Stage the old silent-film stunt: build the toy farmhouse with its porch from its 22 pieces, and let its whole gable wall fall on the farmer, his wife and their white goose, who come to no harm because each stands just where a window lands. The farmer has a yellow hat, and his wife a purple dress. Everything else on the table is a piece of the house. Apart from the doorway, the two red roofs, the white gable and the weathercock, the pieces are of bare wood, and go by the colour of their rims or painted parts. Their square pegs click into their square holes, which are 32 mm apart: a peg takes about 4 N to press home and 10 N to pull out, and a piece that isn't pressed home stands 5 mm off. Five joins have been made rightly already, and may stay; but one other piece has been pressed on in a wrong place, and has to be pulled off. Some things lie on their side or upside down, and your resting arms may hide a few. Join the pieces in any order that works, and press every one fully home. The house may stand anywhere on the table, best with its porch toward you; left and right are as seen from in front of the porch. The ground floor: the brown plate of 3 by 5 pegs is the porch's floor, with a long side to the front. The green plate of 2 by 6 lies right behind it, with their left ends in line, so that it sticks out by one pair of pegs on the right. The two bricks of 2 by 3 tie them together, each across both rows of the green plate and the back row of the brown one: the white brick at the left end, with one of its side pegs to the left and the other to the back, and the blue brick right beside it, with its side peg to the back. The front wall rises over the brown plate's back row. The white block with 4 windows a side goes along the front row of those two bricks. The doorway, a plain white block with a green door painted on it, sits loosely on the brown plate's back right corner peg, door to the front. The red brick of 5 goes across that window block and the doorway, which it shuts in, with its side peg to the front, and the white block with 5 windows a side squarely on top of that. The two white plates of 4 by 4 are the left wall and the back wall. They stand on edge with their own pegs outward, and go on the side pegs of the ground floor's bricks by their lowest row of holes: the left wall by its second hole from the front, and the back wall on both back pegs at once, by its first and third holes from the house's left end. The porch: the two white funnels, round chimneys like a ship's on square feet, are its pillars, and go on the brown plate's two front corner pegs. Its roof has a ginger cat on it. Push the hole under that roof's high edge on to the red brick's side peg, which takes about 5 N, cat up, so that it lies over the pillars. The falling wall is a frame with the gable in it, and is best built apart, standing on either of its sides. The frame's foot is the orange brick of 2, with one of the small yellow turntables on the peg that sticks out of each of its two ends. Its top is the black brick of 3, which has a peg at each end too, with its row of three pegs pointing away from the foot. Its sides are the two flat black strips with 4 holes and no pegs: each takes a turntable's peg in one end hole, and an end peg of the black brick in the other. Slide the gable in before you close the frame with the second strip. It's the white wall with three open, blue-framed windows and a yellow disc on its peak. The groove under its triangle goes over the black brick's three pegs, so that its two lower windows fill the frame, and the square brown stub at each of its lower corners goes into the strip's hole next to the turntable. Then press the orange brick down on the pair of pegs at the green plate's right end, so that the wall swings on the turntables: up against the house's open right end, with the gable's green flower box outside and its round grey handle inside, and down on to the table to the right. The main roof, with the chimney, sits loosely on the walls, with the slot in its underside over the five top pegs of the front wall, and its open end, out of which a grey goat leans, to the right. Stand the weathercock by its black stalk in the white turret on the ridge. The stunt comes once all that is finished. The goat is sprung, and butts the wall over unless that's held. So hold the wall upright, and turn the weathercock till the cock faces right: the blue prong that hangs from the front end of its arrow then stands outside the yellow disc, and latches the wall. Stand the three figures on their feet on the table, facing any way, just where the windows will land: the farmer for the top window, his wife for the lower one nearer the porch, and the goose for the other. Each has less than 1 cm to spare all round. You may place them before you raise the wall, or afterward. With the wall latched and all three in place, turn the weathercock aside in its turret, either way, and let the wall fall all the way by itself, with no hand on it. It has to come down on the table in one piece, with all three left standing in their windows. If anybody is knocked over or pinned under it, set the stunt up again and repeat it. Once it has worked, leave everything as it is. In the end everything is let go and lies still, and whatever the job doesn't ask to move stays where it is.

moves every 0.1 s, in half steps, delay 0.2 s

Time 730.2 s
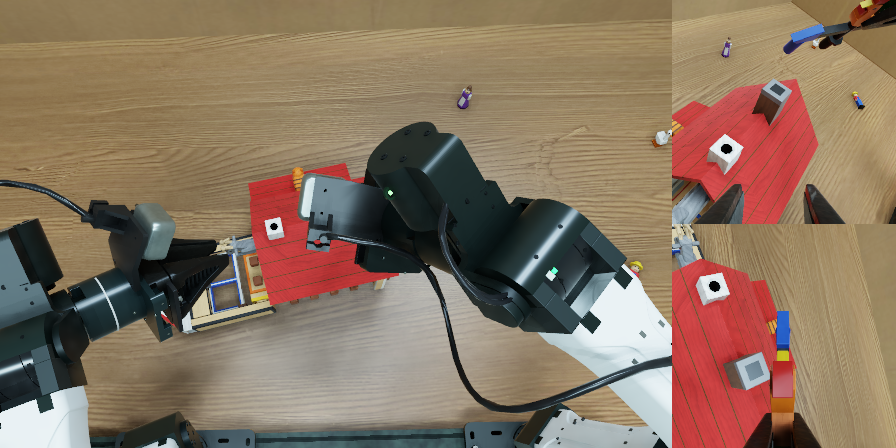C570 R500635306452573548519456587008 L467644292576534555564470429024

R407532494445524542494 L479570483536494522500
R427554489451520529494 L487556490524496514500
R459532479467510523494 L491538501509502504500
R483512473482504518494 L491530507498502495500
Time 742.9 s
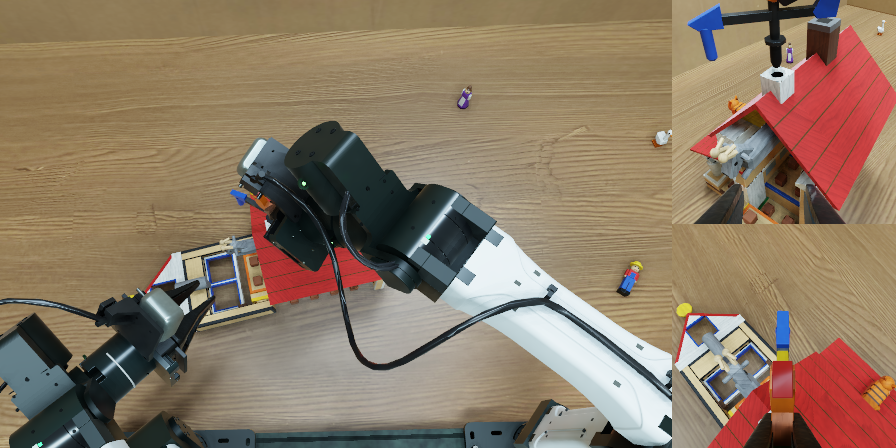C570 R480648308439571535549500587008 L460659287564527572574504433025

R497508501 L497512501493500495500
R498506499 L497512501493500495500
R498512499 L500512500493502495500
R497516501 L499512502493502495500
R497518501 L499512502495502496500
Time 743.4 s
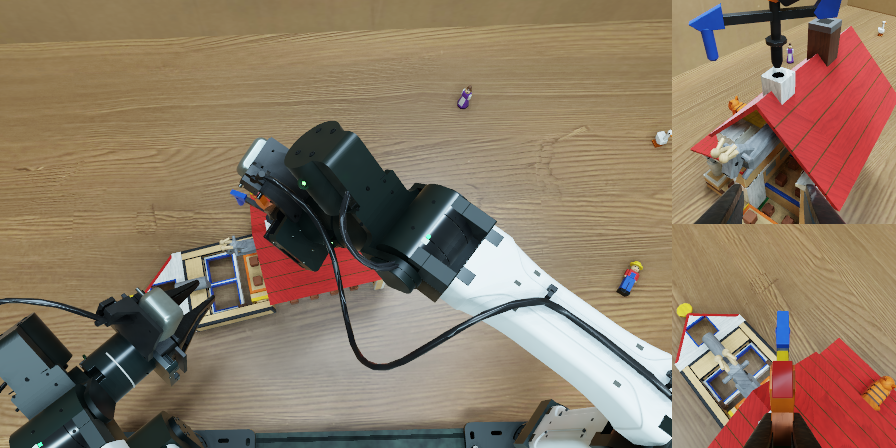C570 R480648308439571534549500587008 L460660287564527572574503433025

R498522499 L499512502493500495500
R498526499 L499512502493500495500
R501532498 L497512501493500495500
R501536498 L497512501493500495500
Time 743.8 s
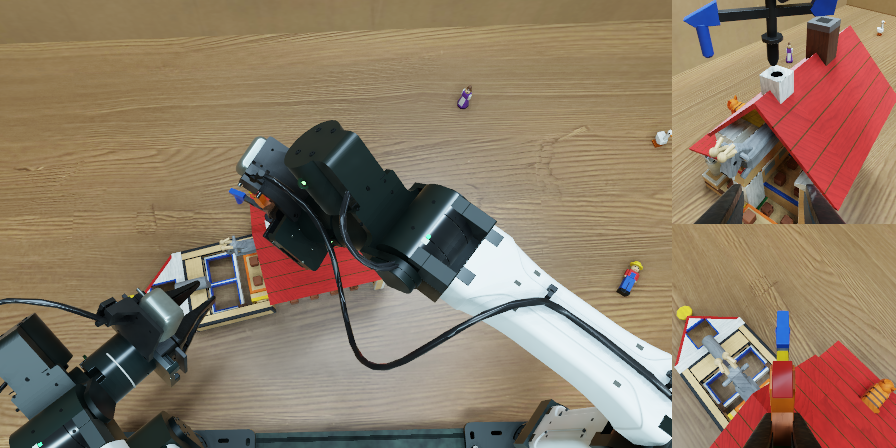C570 R479648308438570535549500587008 L461660287564527572574503433025

R503536497 L499512502495502496500
R503534497 L499510502495502496500
R503534497 L499510502495502496500
R507538494 L499510502493500495500
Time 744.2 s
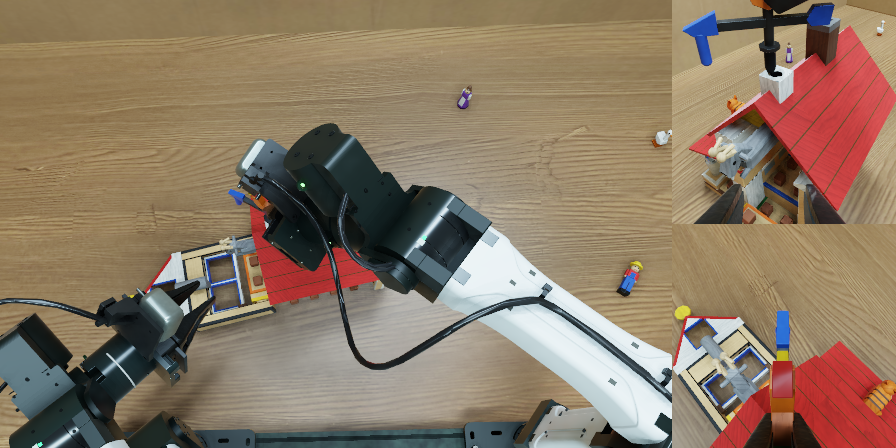C570 R479650309438570535549500587008 L461660287564527572574503433025

R507542494496500494494 L499512502493500495500
R508542492496500494494 L497512501493500495500
R508542492495500491494 L497512503495500496500
R509542493495500491494 L499512502495502496500
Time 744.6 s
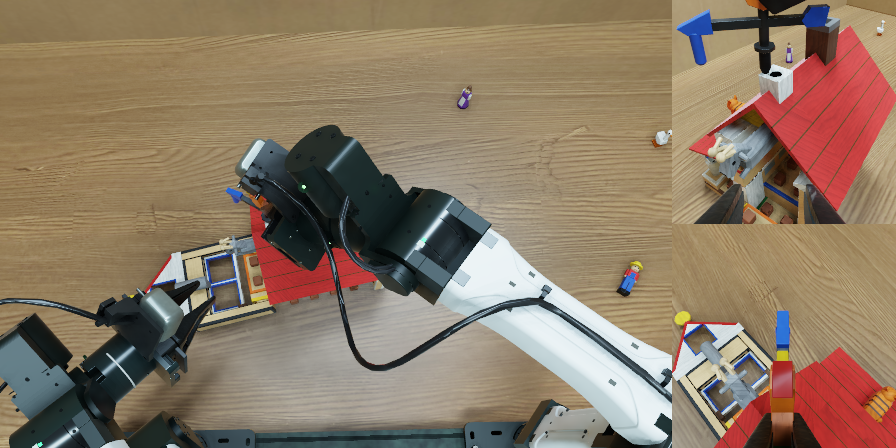C570 R478650309436568536549499587008 L461660287564527572574503433025

R510540496495500491494 L499512502493500495500
R510542496495500491494 L499512502493500495500
R509542495495500491494 L497512501493500495500
R509542493495500491494 L497512503493500495500
R509542493495500491494 L499512502493502495500
R509542495493500491494 L499512502495502496500
R509542495493500491494 L497512501495500496500
R509540495493500491494 L497512501493500495500
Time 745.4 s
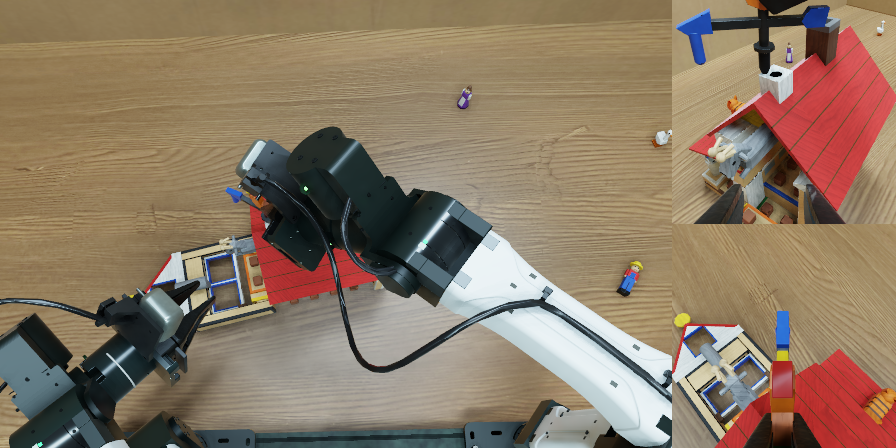C570 R478650309436568536549499587008 L461660287564527572574503433025

R507540494493500491494 L499512502493500495500
R507540494493500491494 L499510502493500495500
R507540494493500491494 L497512501493500495500
R509540495495500491494 L497512503493500495500
R509540495495500491494 L499510502495502496500
R509540495493500491494 L499510502493500495500
R509540495493500491494 L499510502495500496500
R507540494493500491494 L497512503493500495500
R507540494493500491494 L497512501493500495500
R507540494493500491494 L499512502493500495500
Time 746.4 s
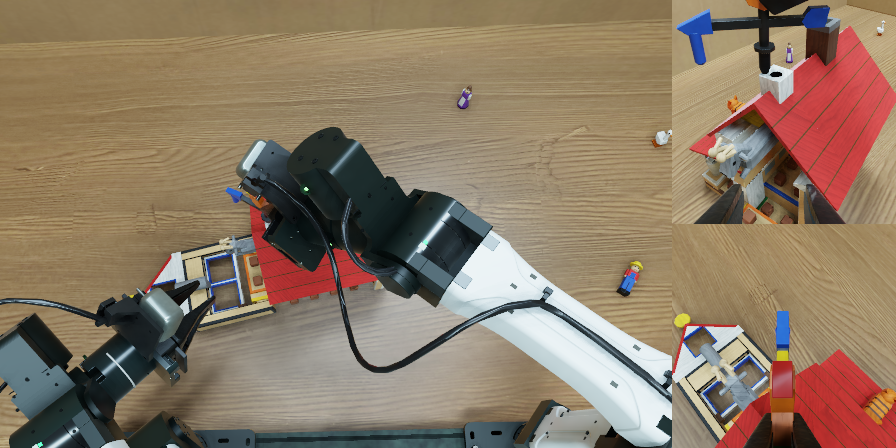C570 R478650309436568536549499587008 L461660287564527572574503433025

R509540495493500491494 L499512502493502495500
R509540495493500491494 L497512501493500495500
R509540495493500491494 L497512501493500495500
R507540494493500491494 L499512502493502495500
R502510501496500498494 L499512502493502495500
R499482508500498506494 L497512503493500495500
R500468506 L497510503493500495500
R502454505 L499510502493500495500
R500438500504498500494 L499510502493500495500
R501430498508498497494 L497512501493500495500
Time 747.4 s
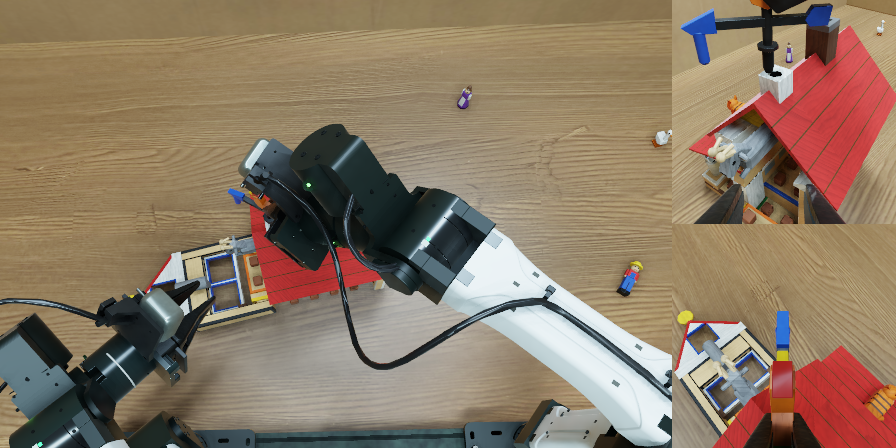C570 R479649309436569534548501588008 L461660287564527572574503433025

R503448497511498500494 L497512503495500496500
R508472497514500504494 L499510502495502496500
R506494496509502504494 L499510502493500495500
R506502496505504504494 L499510502495500496500
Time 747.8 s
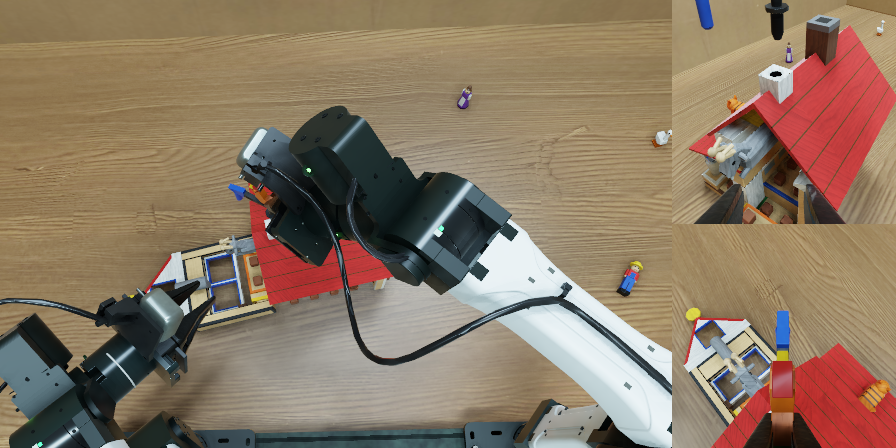C570 R480643308437570533547501588008 L461660287564527572574503433025

R502498496505504504494 L497510503493500495500
R501494498505502504493 L497512501493500495500
R498490499505502504494 L499512502493500495500
R497490501 L499512502493502495500
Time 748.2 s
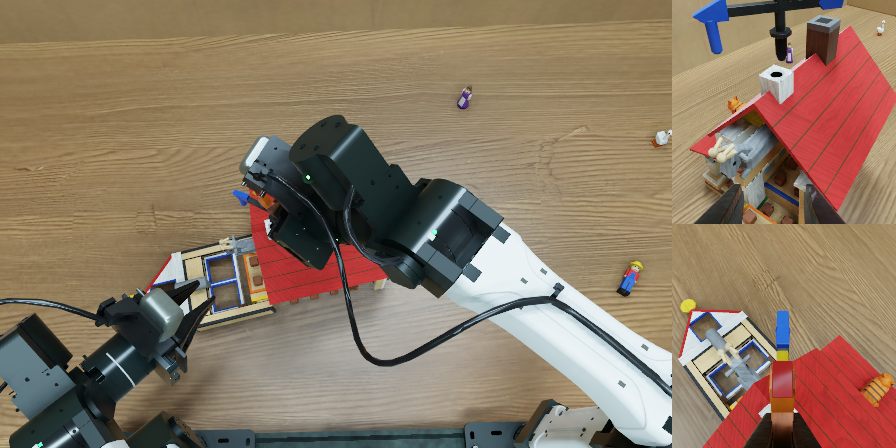C570 R481647308439572533547500588008 L461660287564527572574503433025

R495496502503502503494 L497512501493500495500
R495500502502502501494 L497512503493500495500
R494500504 L499512502493502495500
R494498504 L499512502493500495500
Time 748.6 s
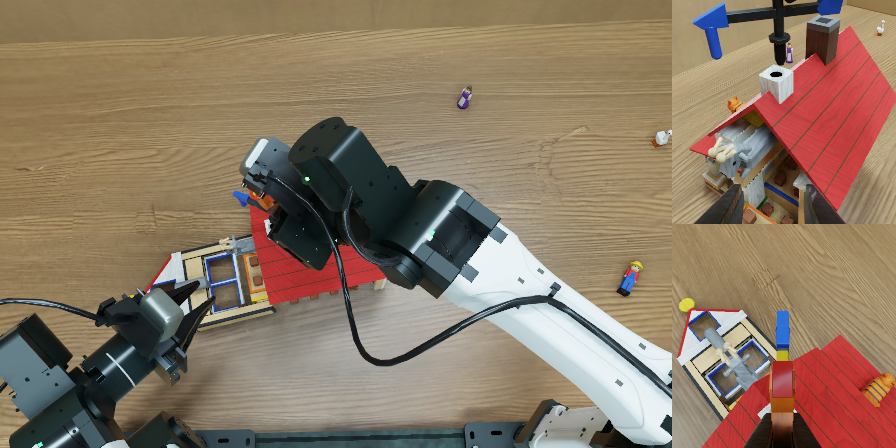C570 R481648308439572533547500588008 L461660287564527572574503433025

R494498504 L499510502493500495500
R495498502 L497512503493500495500
R495498502 L497512503493500495500
R494498504 L497512501493500495500
R494498504 L499512502493502495500
R495498502 L499512502493502495500
R495498502 L499510502495502496500
R494498504 L497510501493500495500
R494498504 L497512501493500495500
R495498502 L499510502495500496500
R495498502 L497510503495500496500
R495498502 L497510503493500495500
R495498502 L499510502493500495500
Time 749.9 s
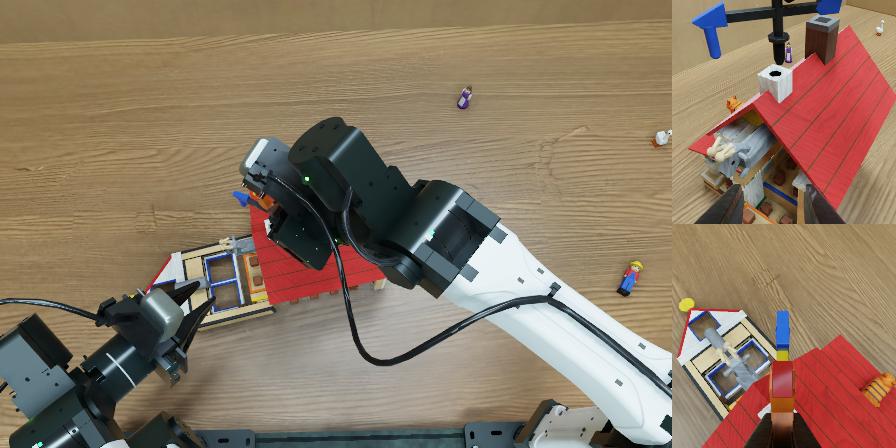C570 R481648308439572533547500588008 L461660287564527572574503433025

R495498502 L499510502493500495500
R495498502 L497512501493500495500
R497500503 L497512503493500495500
L499510502495502496500
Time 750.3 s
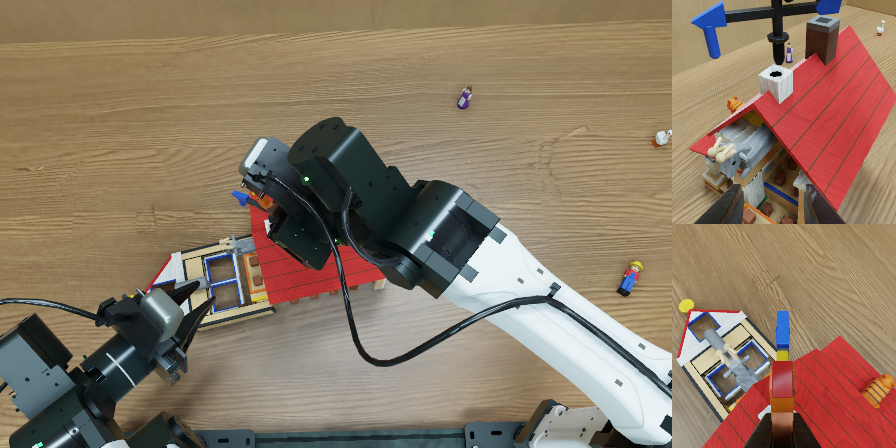C570 R480648308438571533547500588008 L461660287564527572574503433025

L499510502493500495500
L499510502493500495500
L497512503493500495500
L497510503495500496500
L497510503495500496500
L499512502495502496500
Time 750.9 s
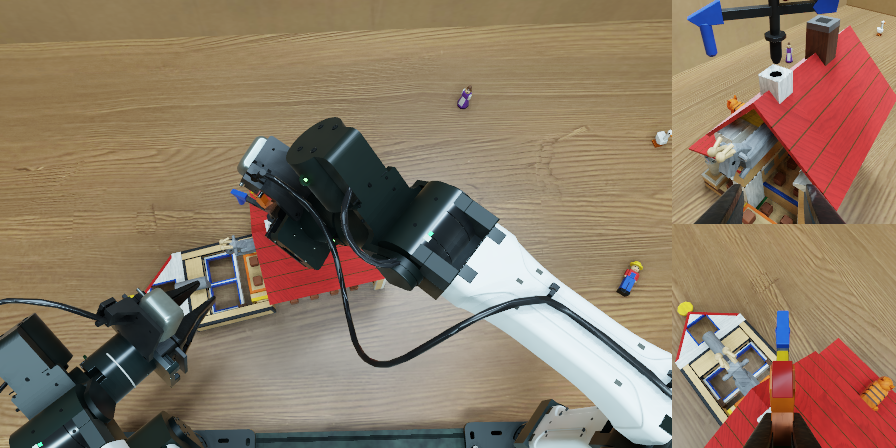C570 R480648308438571534548500588008 L461660287564527572574503433025

L499512502495502496500
R498506499 L499510502495502496500
R498510499 L499510502493500495500
R498510499 L497512503493500495500
R500506500 L497512503493500495500
L497510501495500496500
L499510502493500495500
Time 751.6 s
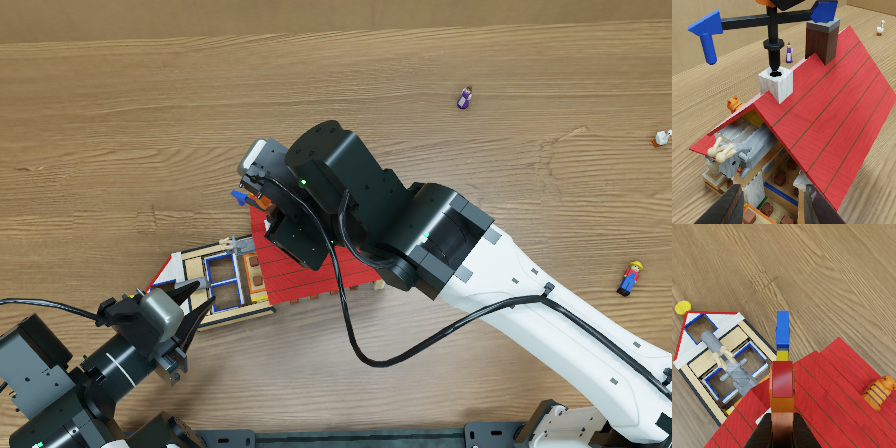C570 R480649308439571534548500588008 L461660287564527572574503433025

L498512504493500495500
L497512501493500495500
L497512501493500495500
L499512502493502495500
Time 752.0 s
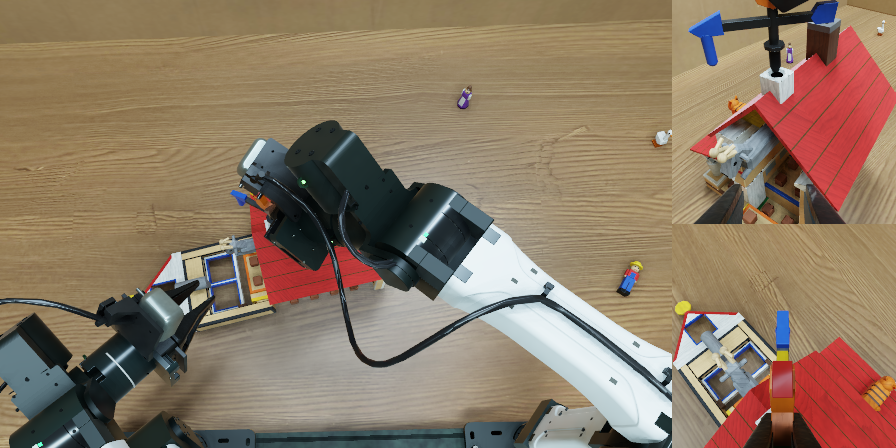C570 R480649308439571534548500588008 L460660287564527572574504433025

L499510502495502496500
L497512501495500496500
L497510503493500495500
L499512502493500495500
L499510502493500495500
L497512501493500495500
L497512503495500496500
L499510502495502496500
L499510502493500495500
L499510502495502496500
L497512503493500495500
L497512503493500495500
L499510502493500495500
L499510502493500495500
L497512501493500495500
L497512503495500496500
L499510502495502496500
R500498500 L499512502495502496500
L499510502495502496500
L499510502493500495500
L499510502493500495500
L497510503493500495500
L497510503495500496500
L497512503495500496500
L499512502495502496500
L499510502495502496500
L499510502495502496500
L499510502493500495500
L497510501493500495500
L497510503493500495500
L498510504495500496500
L497510503495500496500
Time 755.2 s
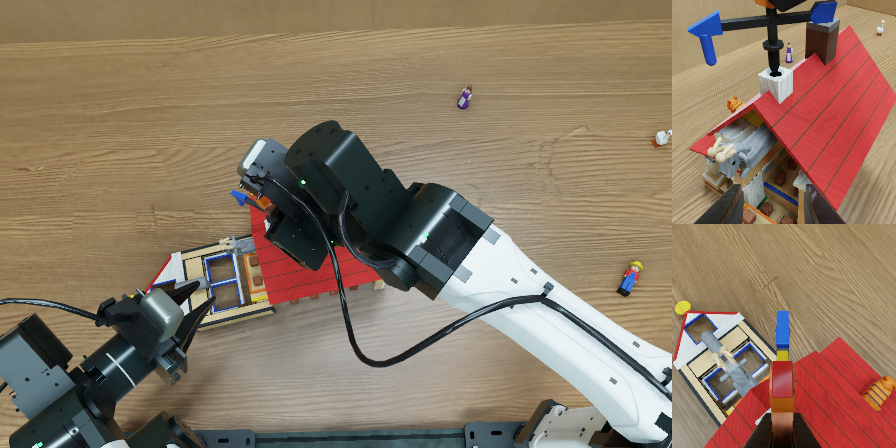C570 R480650308439571534548500588008 L461660287564527572574503433025

L497512501493500495500
L500512500494502493500
L499512502493502495500
L499510502493500495500
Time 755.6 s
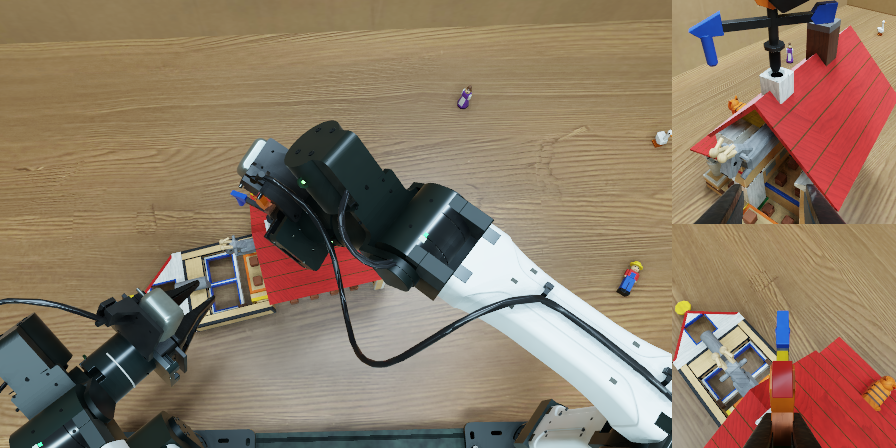C570 R480650308439571534548500588008 L461660287564527572574504433025

L499512502494500493500
L497512501494500493500
L497512501493500495500
L499510502493500495500
L499510502493500495500
L497510501494500493500
L497510503493500495500
L499510502493500495500
L499510502493500495500
L497510503493500495500
L497510503495500496500
R498498499 L497510503495500496500
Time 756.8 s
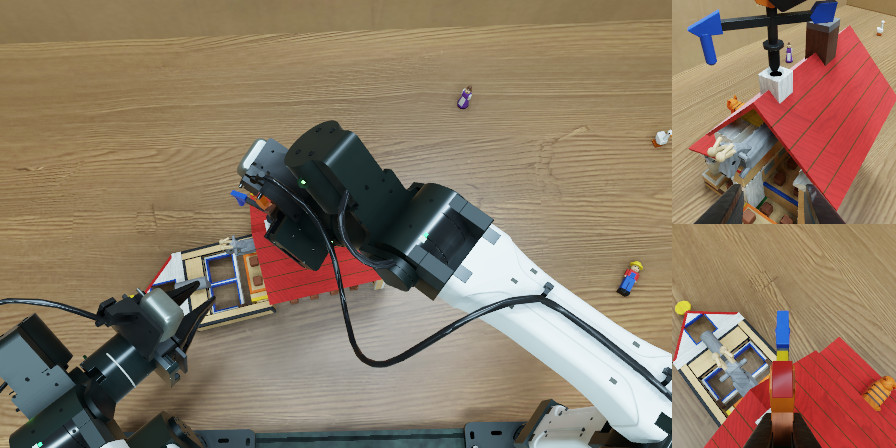C570 R480650308439571534548500588008 L461660287564527572574503433025

L499510502495502496500
L499510502495502496500
L499510502495500496500
L499510502493500495500
L497510501493500495500
L497512503493500495500
L499510502493502495500
L498510504495500496500
L497510503495500496500
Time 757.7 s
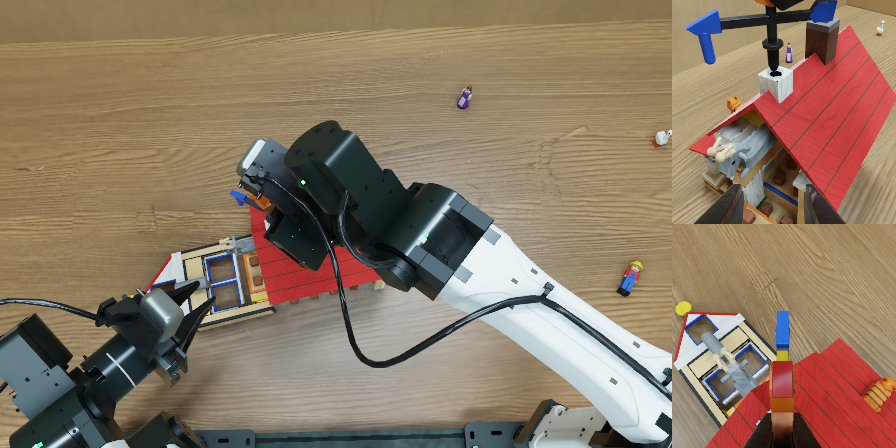C570 R480649308438571534548500588008 L461660287564527572574503433025

L497512501493500495500
L499512502493502495500
L499512502493502495500
L499512502493500495500
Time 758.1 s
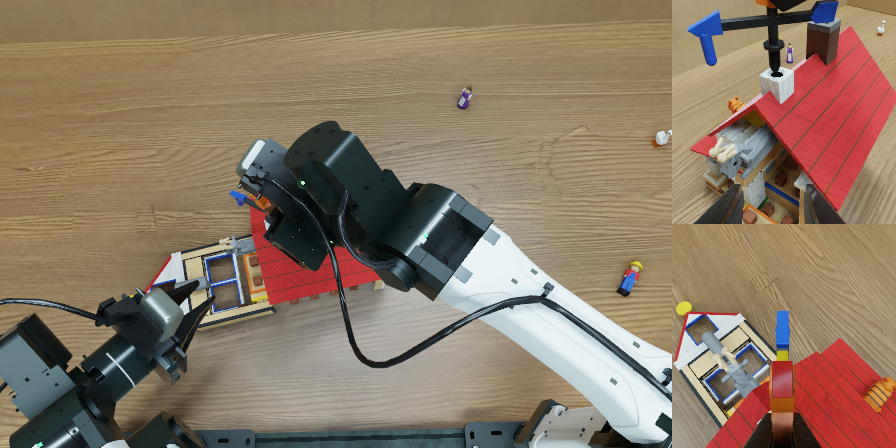C570 R480649308438571534548500588008 L460660287564527572574504433025

L497512501493500495500
L497512501493500495500
L499510502493502495500
L499510502493502495500
L499510502493500495500
L497510501495500496500
L497510501495500496500
L499510502495500496500
L499510502493500495500
L499510502493500495500
L497510501493500495500
L497510501493500495500
L499510502493500495500
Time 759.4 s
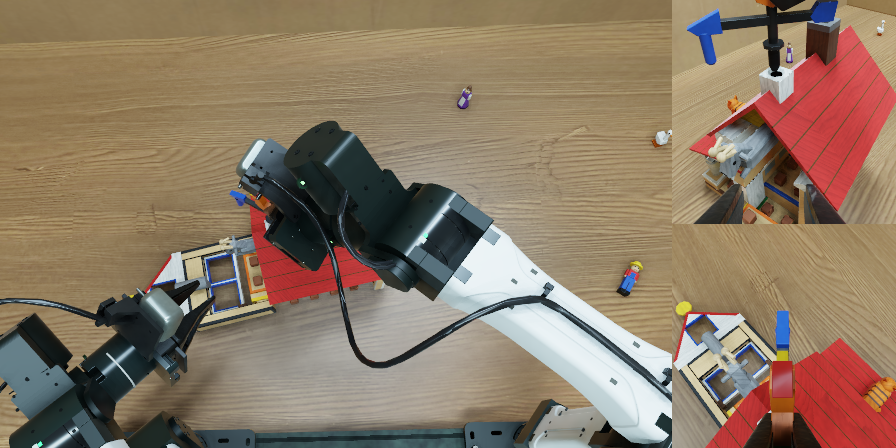C570 R480649308438571534548500588008 L461660287564527572574503433025

L498510504495502496500
L497510503495500496500
L497510503495500496500
R500504500 L499510502495500496500
R500508500 L499510502495502496500
R500510500 L499510502493500495500
R500514500 L497510501493500495500
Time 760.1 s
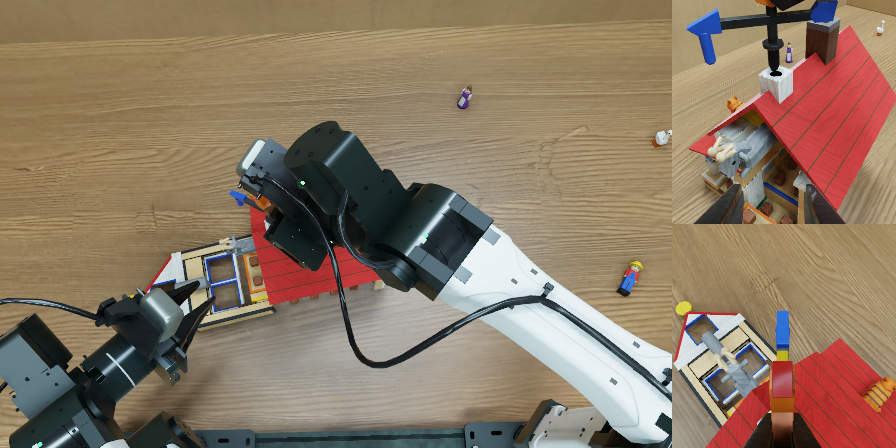C570 R480649308438571534548500588008 L461660287564527572574503433025

R503520499 L497510501493500495500
R503526499 L499510502493500495500
R506530496 L498510504495500496500
R506528496 L497510503495500496500
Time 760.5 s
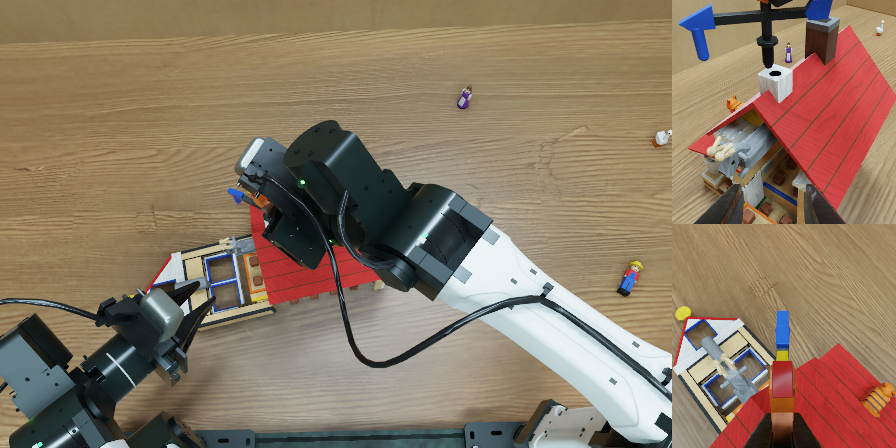C570 R479649309438570535548499588008 L461660287564527572574503433025

R507530494 L497512501493500495500
R509534493495502496494 L499512502493502495500
R509538493495502496494 L499512502493502495500
R510542491494502493493 L499512502493500495500
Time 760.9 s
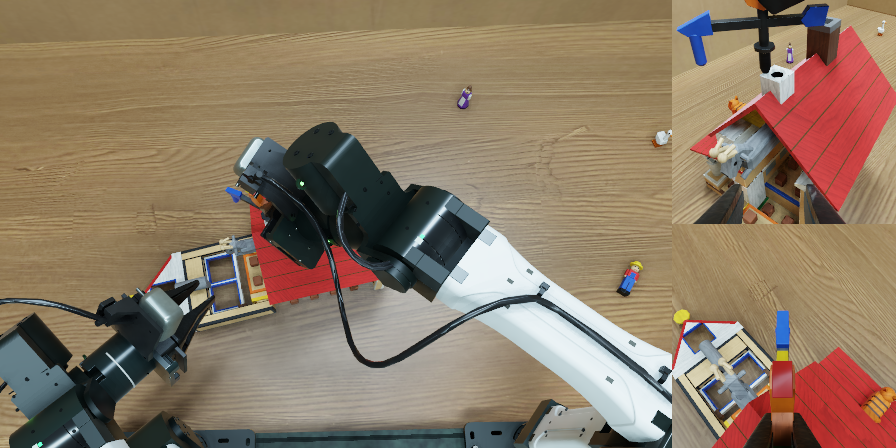C570 R478650309437569535548499588008 L460660287564527572574504433025

R512542492494500493494 L499512502493500495500
R512542492494500493494 L497512501493500495500
R512542492493500491494 L497512501493500495500
R512542492493500491494 L499512502493500495500
